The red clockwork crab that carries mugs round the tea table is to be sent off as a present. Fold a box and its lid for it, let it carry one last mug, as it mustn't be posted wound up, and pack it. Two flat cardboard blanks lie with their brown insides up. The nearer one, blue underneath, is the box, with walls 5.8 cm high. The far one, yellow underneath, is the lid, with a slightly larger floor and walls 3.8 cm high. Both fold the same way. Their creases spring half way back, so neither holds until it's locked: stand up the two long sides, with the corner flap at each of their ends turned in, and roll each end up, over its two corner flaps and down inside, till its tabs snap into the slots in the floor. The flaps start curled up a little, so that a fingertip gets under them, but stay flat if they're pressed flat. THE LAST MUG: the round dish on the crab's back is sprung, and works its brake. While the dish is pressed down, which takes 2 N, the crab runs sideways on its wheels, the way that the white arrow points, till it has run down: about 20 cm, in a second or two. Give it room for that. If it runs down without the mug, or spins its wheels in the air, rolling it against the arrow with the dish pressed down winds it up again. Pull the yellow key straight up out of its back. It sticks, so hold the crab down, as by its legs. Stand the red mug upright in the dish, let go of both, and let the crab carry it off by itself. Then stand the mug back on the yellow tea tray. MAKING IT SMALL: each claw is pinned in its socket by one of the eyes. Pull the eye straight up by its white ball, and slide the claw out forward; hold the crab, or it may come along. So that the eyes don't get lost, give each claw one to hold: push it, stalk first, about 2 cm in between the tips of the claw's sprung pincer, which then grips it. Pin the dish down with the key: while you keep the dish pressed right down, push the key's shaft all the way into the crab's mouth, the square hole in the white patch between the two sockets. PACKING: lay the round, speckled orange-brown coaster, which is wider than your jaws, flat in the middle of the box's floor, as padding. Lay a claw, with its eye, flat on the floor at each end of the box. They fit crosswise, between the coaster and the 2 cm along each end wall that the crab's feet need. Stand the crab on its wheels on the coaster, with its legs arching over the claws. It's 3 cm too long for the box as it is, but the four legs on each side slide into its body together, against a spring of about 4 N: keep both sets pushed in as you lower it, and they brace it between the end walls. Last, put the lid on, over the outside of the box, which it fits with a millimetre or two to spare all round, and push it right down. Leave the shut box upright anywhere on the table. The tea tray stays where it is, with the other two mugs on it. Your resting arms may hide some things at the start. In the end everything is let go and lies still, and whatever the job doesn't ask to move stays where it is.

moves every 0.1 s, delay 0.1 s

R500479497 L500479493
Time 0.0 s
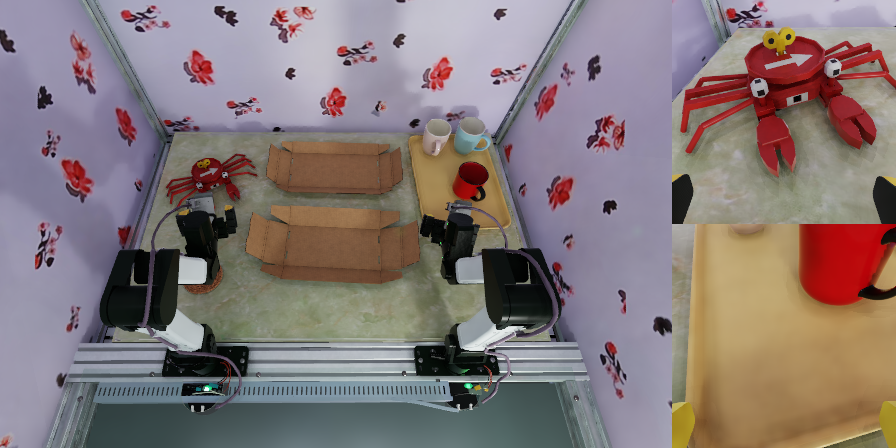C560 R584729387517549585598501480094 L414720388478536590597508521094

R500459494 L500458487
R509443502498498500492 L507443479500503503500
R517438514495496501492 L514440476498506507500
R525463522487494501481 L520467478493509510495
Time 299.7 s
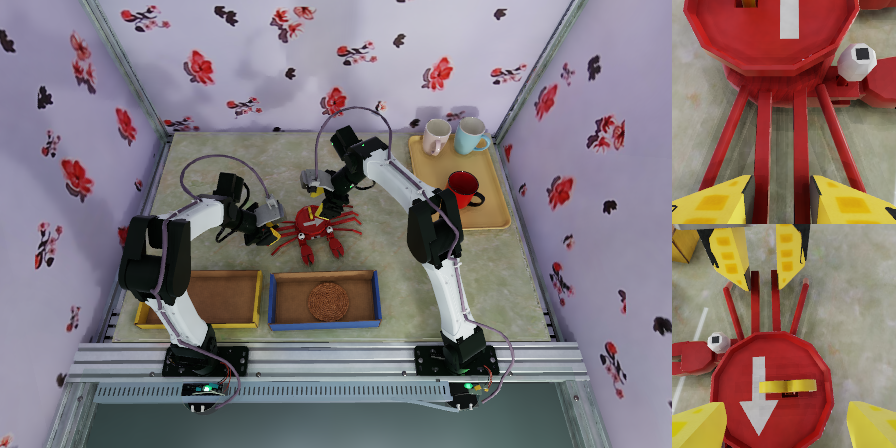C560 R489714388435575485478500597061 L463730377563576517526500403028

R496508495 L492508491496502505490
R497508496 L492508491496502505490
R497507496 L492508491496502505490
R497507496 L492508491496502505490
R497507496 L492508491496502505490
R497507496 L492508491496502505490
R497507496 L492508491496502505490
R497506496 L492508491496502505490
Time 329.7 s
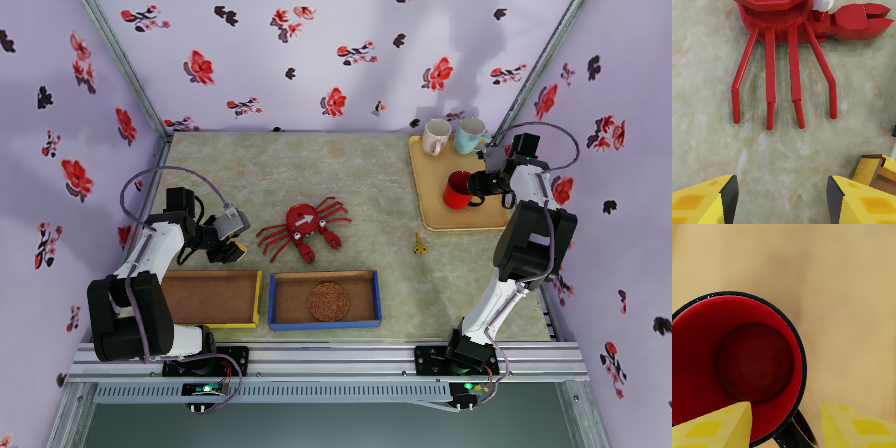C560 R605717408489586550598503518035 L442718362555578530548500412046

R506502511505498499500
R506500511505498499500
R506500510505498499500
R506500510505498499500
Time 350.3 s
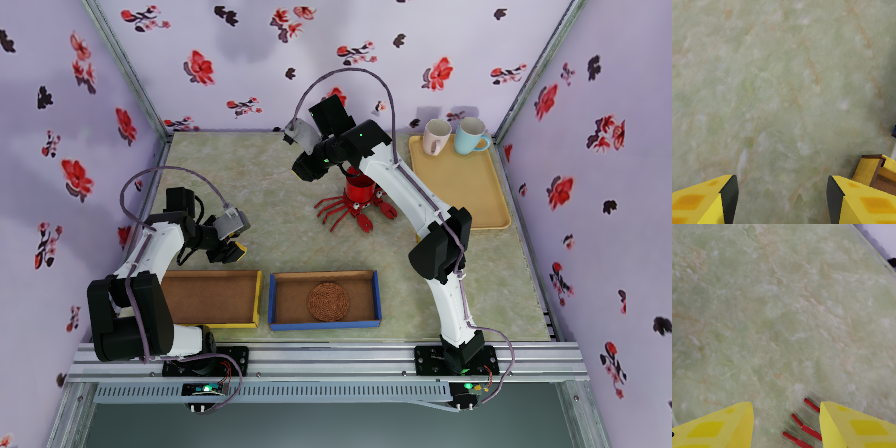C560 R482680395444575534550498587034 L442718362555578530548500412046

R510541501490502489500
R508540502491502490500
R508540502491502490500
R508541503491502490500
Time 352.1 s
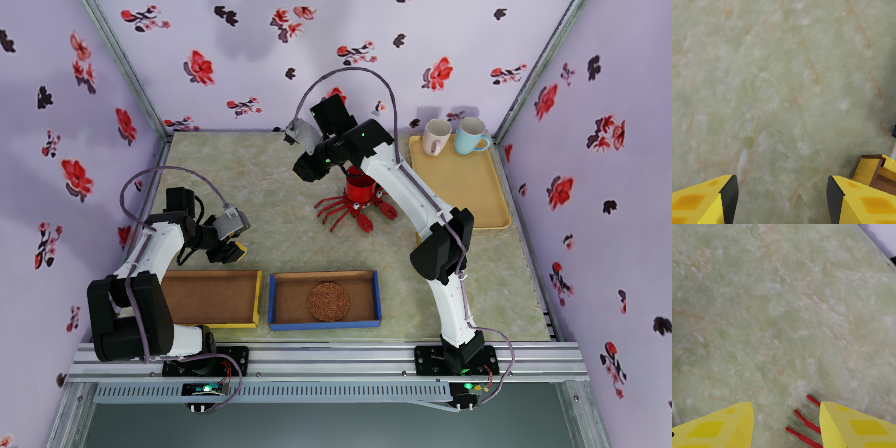C560 R483679394443575534550498587034 L442718362555578530548500412046

R514513508498501497500 L513500507
R527519513497501496500 L526500515500499499500
R534523516496501495500 L534500521501499498500
R542522521497502495500 L536501528501497499500
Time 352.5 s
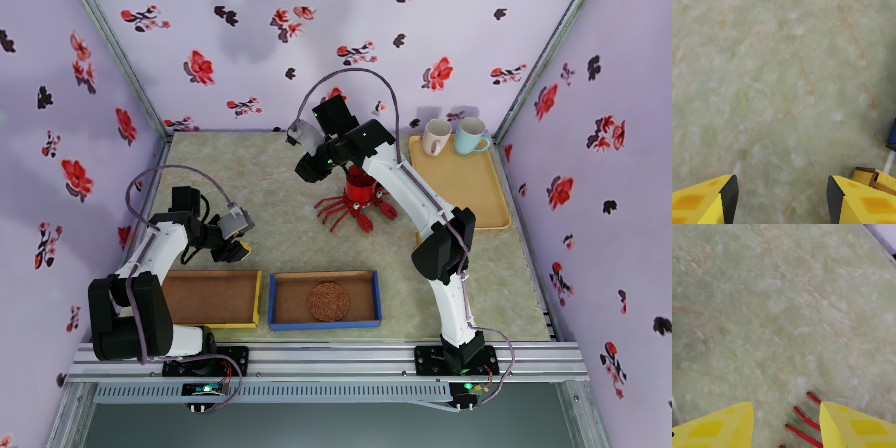C560 R487681395445577532550499587034 L449717363558577528545498411046

R541519521498501496500 L534502534501495499500
R538519517498500496500 L533500537502494500500
R536518517498499497500 L534498538504494500500
R537519517497499497500 L535498538504494500500
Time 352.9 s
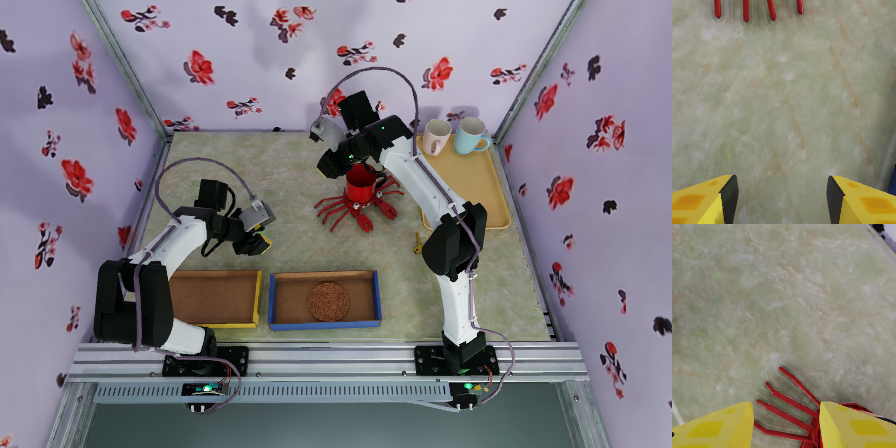C560 R499685401447579532552499586034 L460718369560576527545496411046

R537520516497499497500 L535499538504494500500
R538522516496499496500 L535499539504494500500
R538525514496498496500 L536499539504493500500
R537526513495498495500 L536499538505494500500
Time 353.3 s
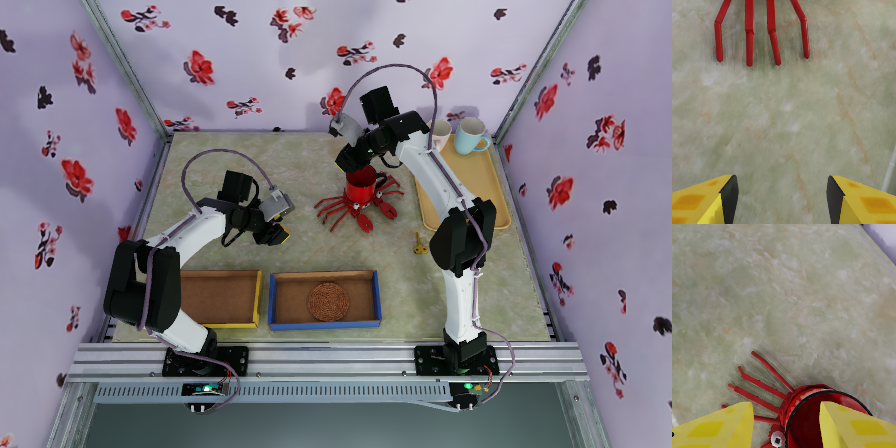C560 R509687407448579533552498585034 L471718375560575528546495412046

R539531513493498495500 L537499538505494499500
R539535512492499494500 L538500538505494499500
R538538511490499494500 L537500537505494499500
R534546511489499494500 L536505535505494499500
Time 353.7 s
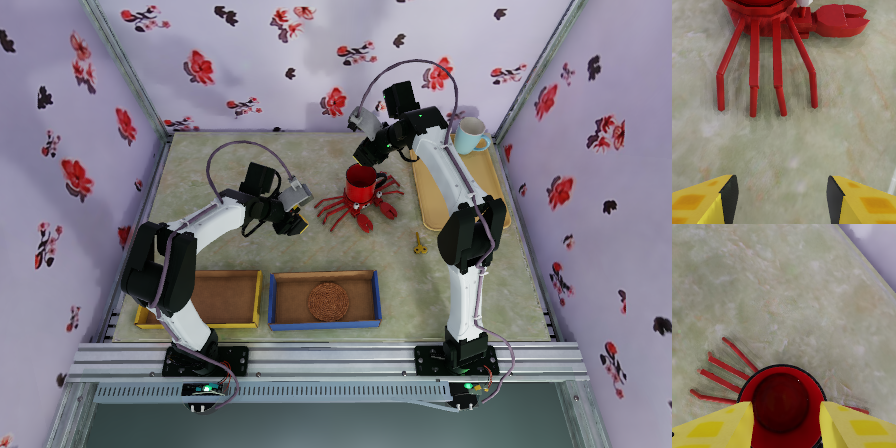C560 R521687412449578536552495585034 L482718383561574529548495412046

R529550510488498495500 L531509532505495500500
R524552507488498495500 L526512529504495500500
R518547503488499496500 L520510525504495500500
R511545500489499496500 L515511521505496500500
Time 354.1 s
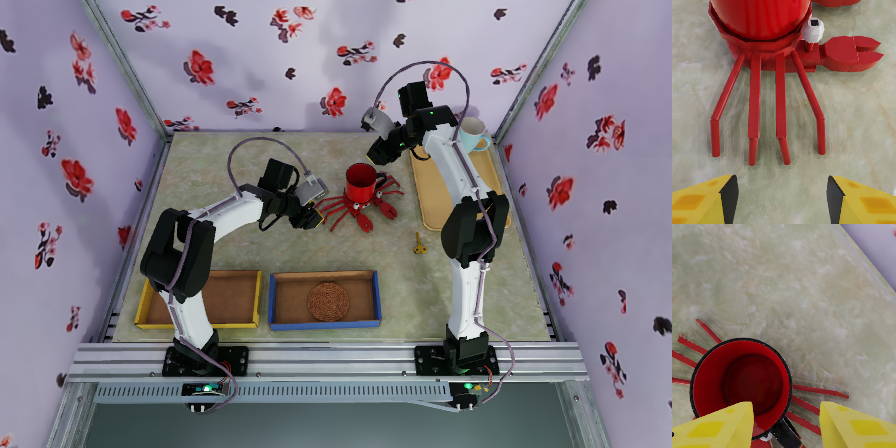C560 R529692417451579535552495585034 L491721389561573530549494413046

R506546498489499497500 L513511519506496501500
R504549498489499497500 L511512517505497501500
R503548499489500497500 L510512516505497501500
R503544501491500497500 L509511515505497501500
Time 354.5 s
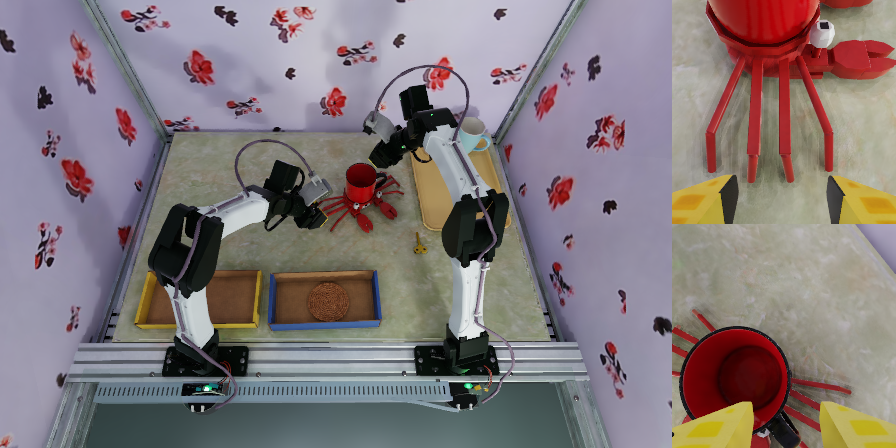C560 R530695417451581533551496586034 L493724390561573531550494414046

R502543502491500498500 L509510516505497501500
R502545501491500498500 L509511514505498501500
R502545501491500498500 L509512514505498501500
R502542500491500497500 L508509513505498501500
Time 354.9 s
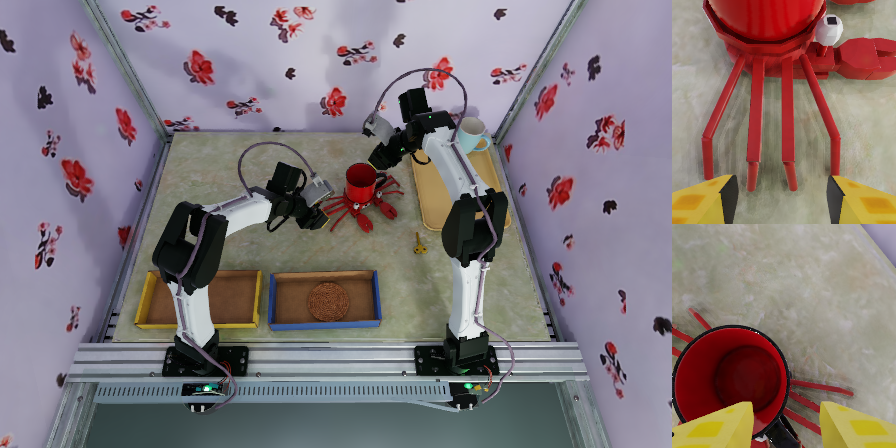C560 R530698417451581533551496586034 L494726391561573531551495414046

R502538500491500498500 L507506512505498501500
R503536500491500498500 L507505511504498501500
R503536500491500497500 L506505511504498501500
R503537499491500497500 L506505510504498501500
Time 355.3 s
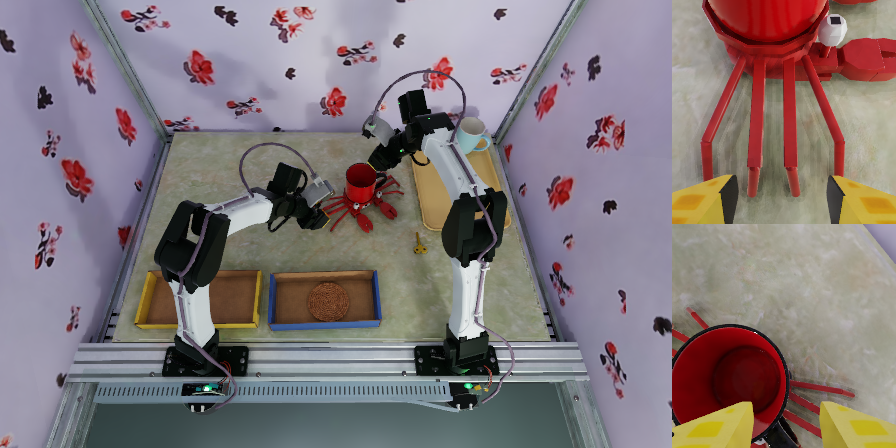C560 R530699417451581533551496586034 L494727392561572532551495414046

R503536499491500497500 L506505510504498501500
R503536499491500497500 L506505510504498501500
R503536499491500497500 L506505510504498501500
R504536499491501497500 L506505510504498501500
R504536499491501497500 L505504509503498501500
R503533499492500498500 L503501508503498501500
R503528499493500498500 L501498506
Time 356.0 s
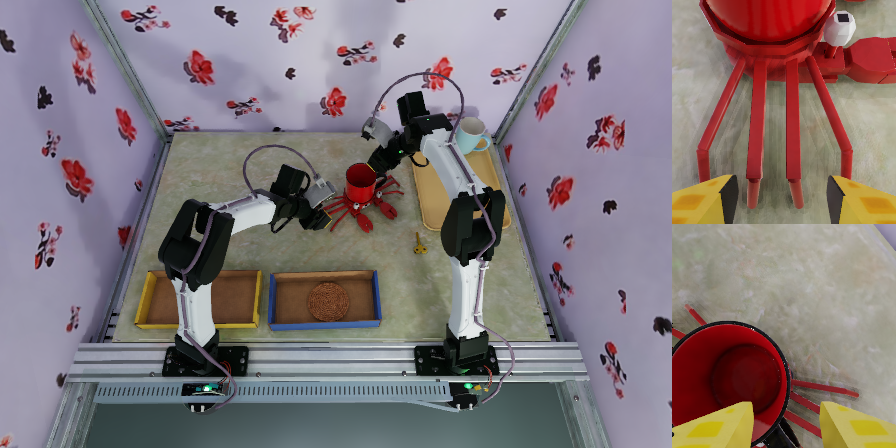C560 R530701417451581531551498586034 L496729393560573534552497414046

R503526499493500498500 L501497505
R503526499493500498500 L501497503
R503526499493500498500 L501498502
R503525498493500498500 L501498502
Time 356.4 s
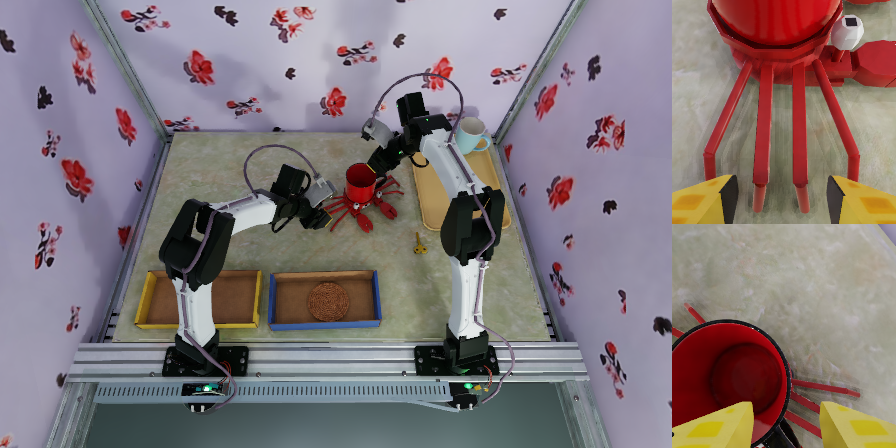C560 R530702417451582531551498586034 L496729394560572535552498415046

R503524498494501498500 L501498502
R503520498494501498500 L501498502
R503516498495501499500 L501498502
R503514499496501499500 L501498502
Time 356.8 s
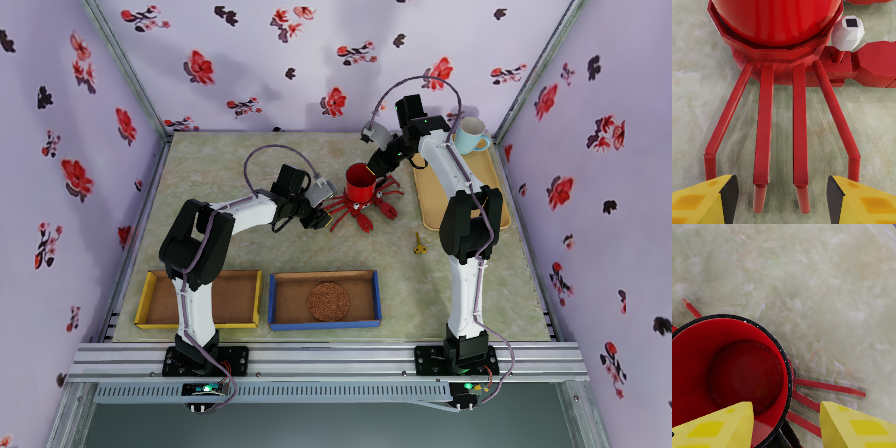C560 R530704417452582530551499586034 L496729394559572535552498415046

R503514498496501499500 L501498501
R503514498496501499500
R503514498496501499500
R503514499496501499500
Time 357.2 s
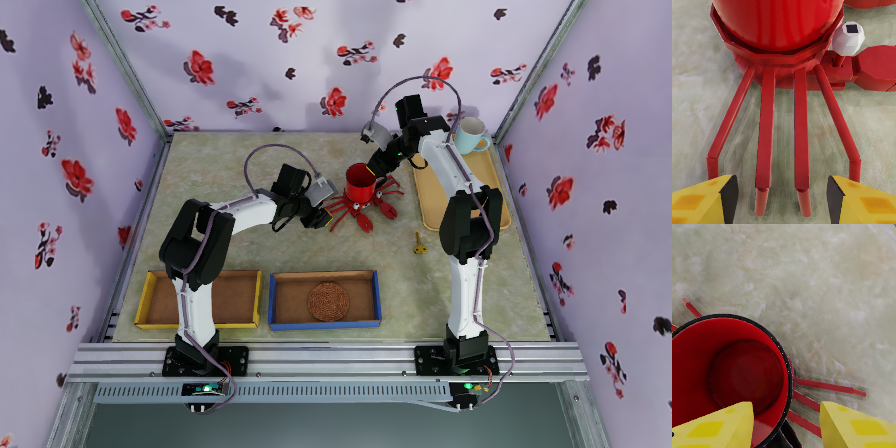C560 R530704417452583529551499586034 L496728395560572536552499415046

R503514499496501499500
R502513499496501499500
R503513499496501499500
R503513499496501499500
R502512499496501499500
R503512499496501499500
R503512499496501499500
R503512499496501499500
R503511499497501499500
R503512499496501499500
R503510499497501499500
R503509499497501499500
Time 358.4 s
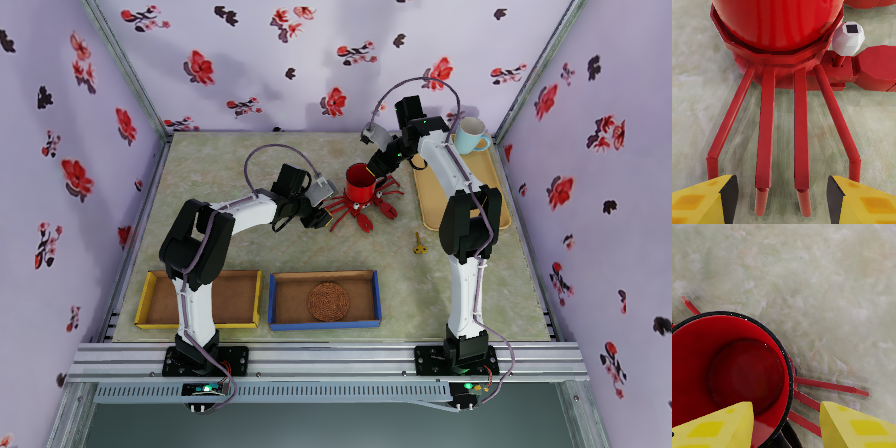C560 R530705417452583529551500586034 L496728395560572536552499415046

R503508499
R503508499
R503508499
R502508499
R500512501
R497518502
R495521504
R494521504
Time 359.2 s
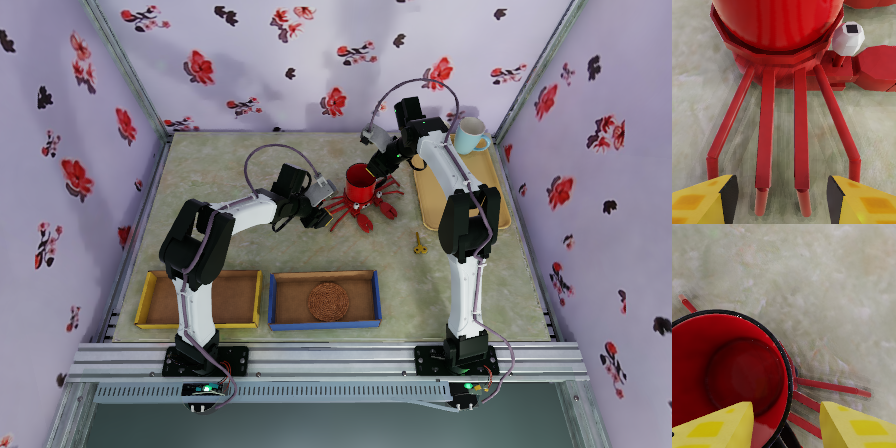C560 R529707418452583528551500586034 L496728395559572536552499415046

R495519505
R496514503
R495513502
R494513502
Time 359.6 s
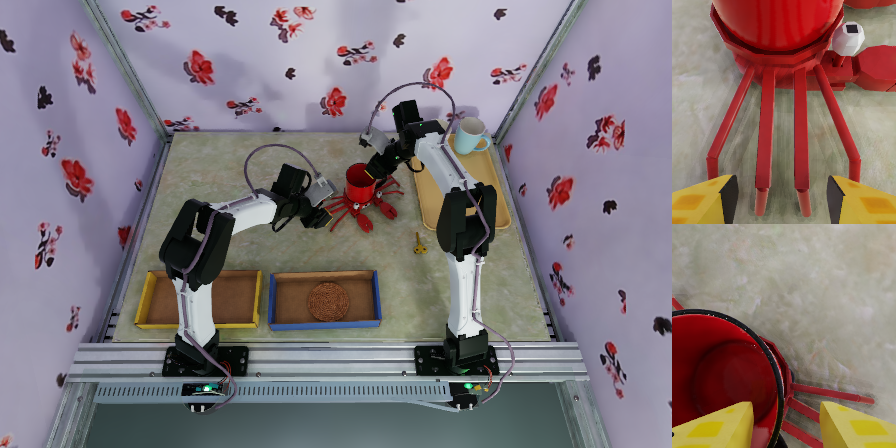C560 R529711419452583528551500586034 L496728395559572536552499415046

R493516502
R492517501
R494516500497501499491
R497514499497501499491
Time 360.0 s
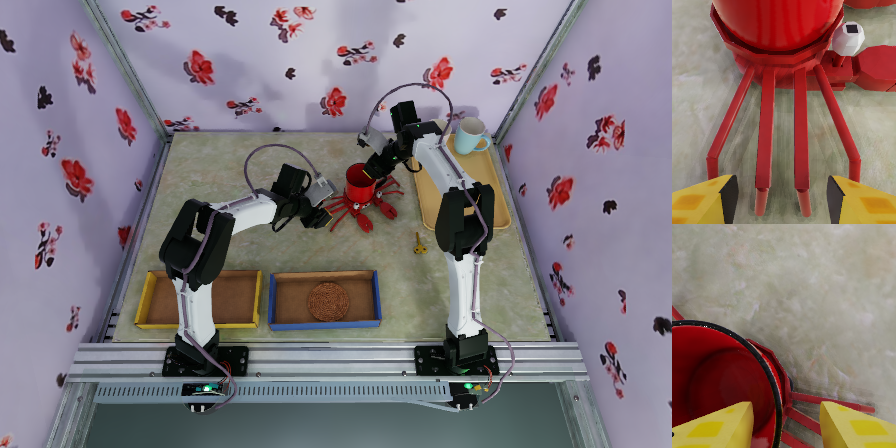C560 R528712420451583529551500586032 L496728395559572536552499415046

R499513499497502498482
R499513499497502498483
R499513499497502498486
R500513500497502498491
